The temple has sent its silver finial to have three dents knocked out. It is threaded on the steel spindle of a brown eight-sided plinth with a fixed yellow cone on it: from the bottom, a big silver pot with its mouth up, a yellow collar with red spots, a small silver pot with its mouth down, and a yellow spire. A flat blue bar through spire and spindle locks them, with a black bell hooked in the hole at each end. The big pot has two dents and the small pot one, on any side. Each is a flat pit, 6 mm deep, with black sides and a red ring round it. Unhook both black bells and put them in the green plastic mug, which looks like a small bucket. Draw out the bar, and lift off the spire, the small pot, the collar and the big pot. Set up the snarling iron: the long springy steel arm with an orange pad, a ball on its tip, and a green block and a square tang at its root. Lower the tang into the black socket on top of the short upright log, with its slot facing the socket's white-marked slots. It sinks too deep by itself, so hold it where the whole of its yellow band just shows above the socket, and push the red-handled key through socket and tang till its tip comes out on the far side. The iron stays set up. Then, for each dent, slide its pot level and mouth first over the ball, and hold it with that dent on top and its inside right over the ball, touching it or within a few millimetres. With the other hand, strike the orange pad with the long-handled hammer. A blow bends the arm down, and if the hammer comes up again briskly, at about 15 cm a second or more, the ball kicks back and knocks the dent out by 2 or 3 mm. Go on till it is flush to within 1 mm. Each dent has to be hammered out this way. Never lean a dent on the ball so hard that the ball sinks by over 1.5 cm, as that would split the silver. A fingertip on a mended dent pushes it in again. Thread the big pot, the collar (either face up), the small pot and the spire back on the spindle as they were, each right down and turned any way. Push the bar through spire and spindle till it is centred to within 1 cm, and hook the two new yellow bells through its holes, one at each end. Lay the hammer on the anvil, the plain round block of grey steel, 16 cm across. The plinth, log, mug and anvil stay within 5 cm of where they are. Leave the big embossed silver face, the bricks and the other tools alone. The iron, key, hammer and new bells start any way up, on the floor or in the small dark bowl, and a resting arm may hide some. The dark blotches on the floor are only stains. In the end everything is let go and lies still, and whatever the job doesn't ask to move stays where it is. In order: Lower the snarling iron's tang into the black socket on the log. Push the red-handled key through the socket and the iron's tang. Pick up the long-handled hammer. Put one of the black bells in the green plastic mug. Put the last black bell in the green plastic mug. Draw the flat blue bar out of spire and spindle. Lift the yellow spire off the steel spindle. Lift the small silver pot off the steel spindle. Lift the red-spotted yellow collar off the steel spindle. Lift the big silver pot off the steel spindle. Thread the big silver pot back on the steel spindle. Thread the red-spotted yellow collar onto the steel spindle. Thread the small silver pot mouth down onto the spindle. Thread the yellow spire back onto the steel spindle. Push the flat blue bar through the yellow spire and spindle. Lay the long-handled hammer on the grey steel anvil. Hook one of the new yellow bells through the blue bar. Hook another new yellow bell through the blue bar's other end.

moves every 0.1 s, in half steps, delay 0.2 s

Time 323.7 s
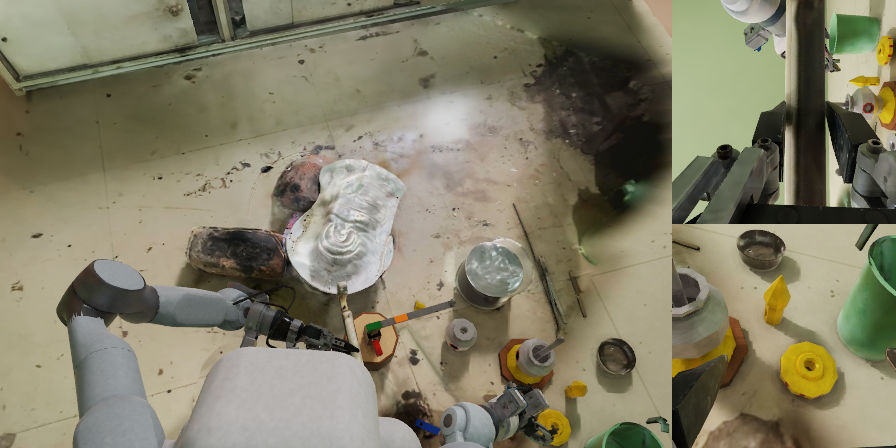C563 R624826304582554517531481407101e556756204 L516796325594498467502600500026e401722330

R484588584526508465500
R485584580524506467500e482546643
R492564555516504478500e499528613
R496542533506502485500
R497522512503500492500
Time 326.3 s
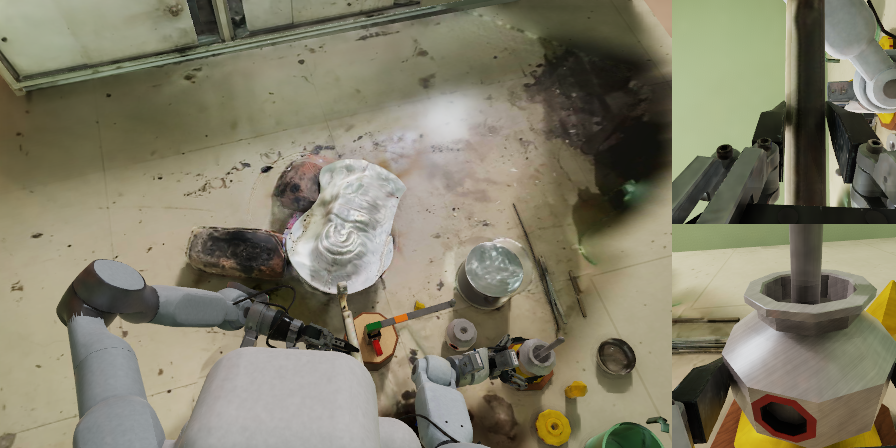C563 R637847331597520517518500402090e559771250 L516796325594498467502600500026e401722330

R502472502
R502458500
R500450500
R500434502
R502420502
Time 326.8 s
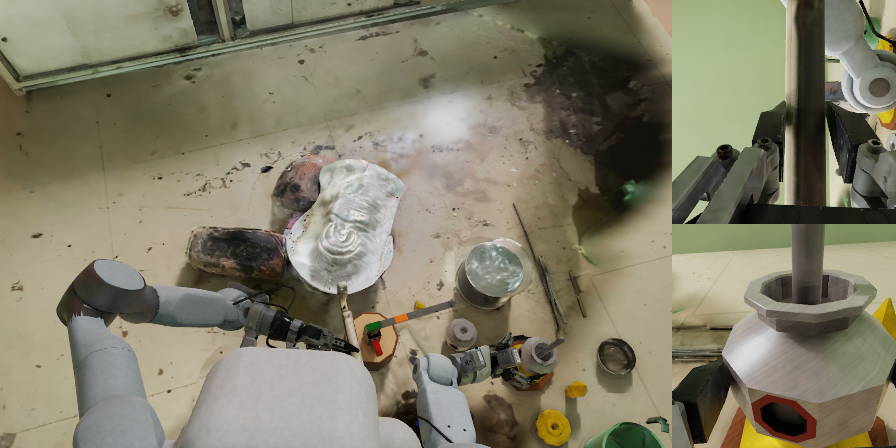C563 R637840331596520517518499402090e560771245 L516796325594498467502600500026e401722330

R502412502
R500410502
R500410502
R502410502
R502410502e491496471
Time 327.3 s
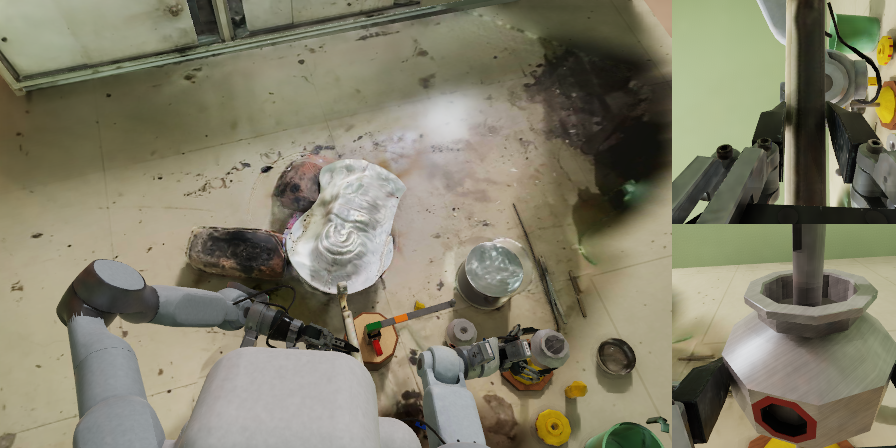C563 R637820331596520517518499402090e564769236 L516796325594498467502600500026e401722330

R500412502e483498476
R500412500
R500410502
R502410502
R502410502e479502490
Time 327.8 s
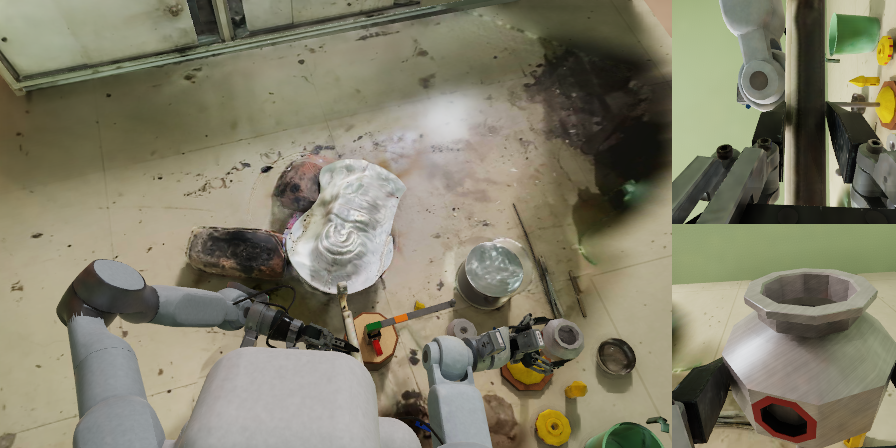C563 R637799331596520517518499402090e564767229 L516796325594498467502600500026e401722330

R495418507504486498490e486492461
R487432512508472499490
R481458514508454497490
R476472521509440495490
R474488515507438495490
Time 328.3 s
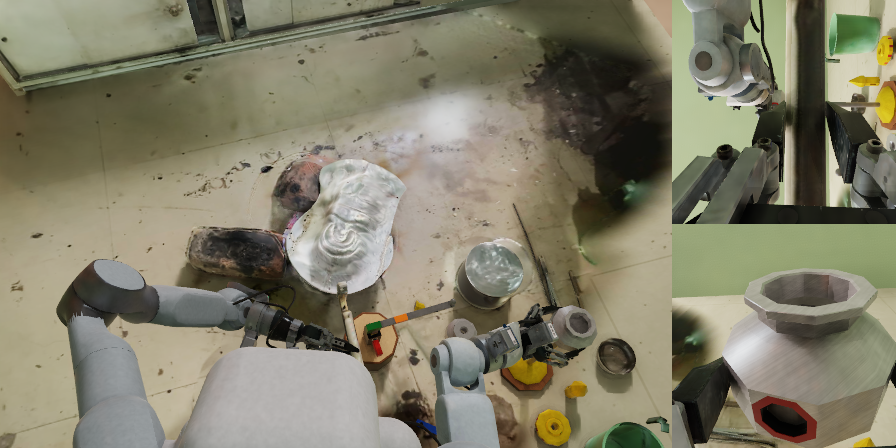C563 R635782336591518537537503407090e568760218 L516796325594498467502600500026e401722330

R476488515507438495490
R476490517507438491490
R478494517505440489490e567406456
R480506514503440488490e564418479
R483506514504440485490
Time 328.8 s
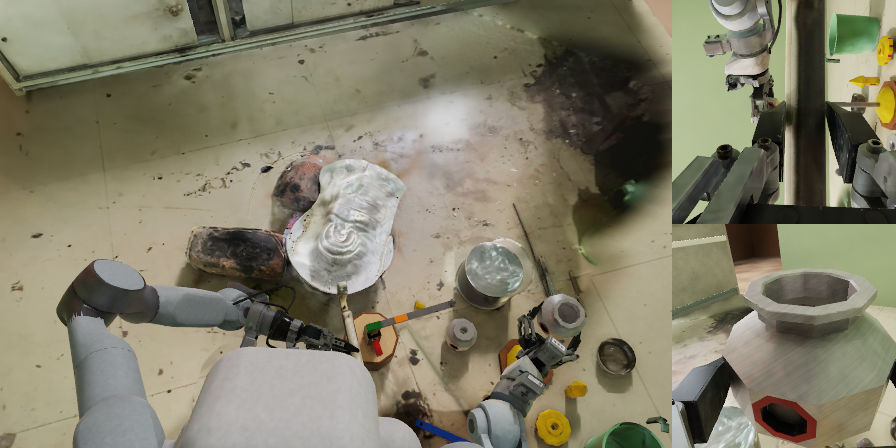C563 R626780343555510583583506444090e588737199 L516796325594498467502600500026e401722330

R487514512502442484490
R487518514500442482490
R487520514500442480490e532498535
R490520515501442478490e519522542
R498520516501446478490
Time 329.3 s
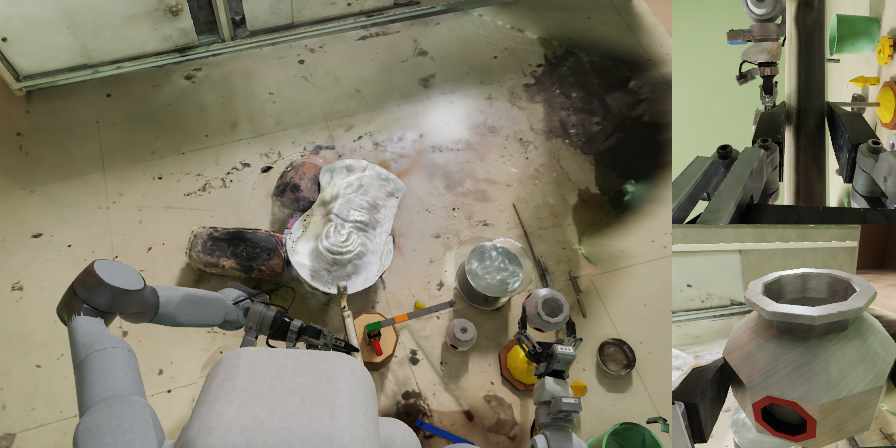C563 R616783348500504600600494500090e603724203 L516796325594498467502600500026e401722330

R498520520499446474490
R490524519495446472490e529526575
R490526519495448470490e517536577
R495520525496452468490
R495518525494452466490
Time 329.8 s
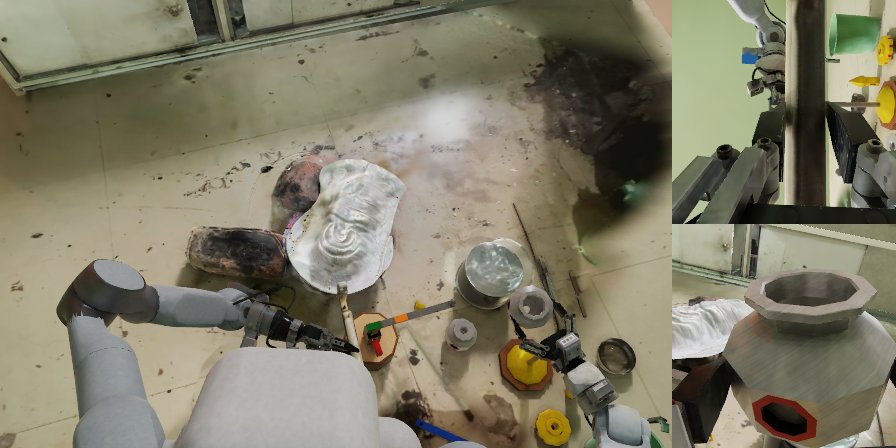C563 R609790351451512586582474551090e611728220 L516796325594498467502600500026e401722330

R491520523492452465490e516518587
R489524523490454463490e508520586
R487520530490458463490
R485520526487458459490
R483522524483462456490
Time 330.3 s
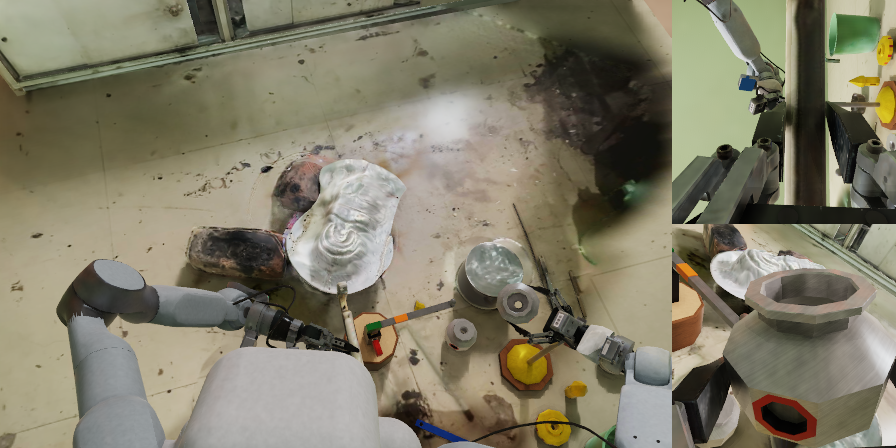C563 R604799355427542554539460583090e616731241 L516796325594498467502600500026e401722330

R481524524481466454490
R475522525480470452490
R475524525478474450490
R474526521476478450490e507478562 L514500496
R468526522476482450490e500482568 L529502491
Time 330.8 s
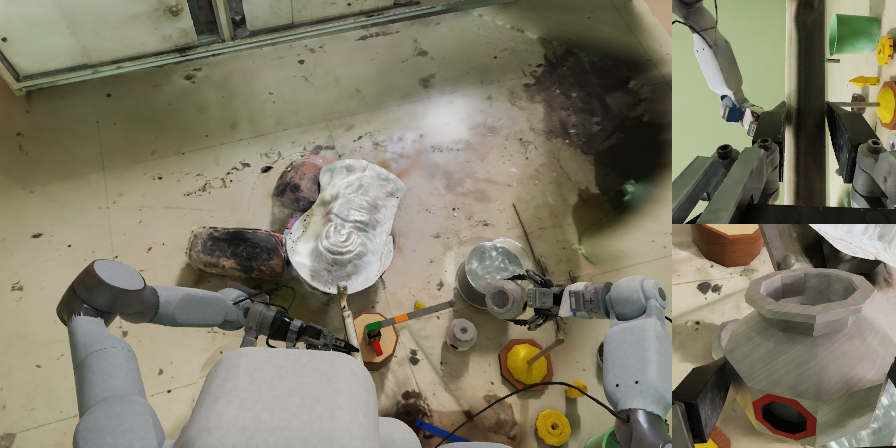C563 R601809358444580521496472596090e618728258 L516796325594498467502600500026e402723330

R476530515476482446490 L560500479
R470530520476482446490 L583498470
R466530520474484449490 L595496465
R468530520474486449490e463488613 L595498465e542536497
R476530519476488450490e470450624 L593498467e541538493
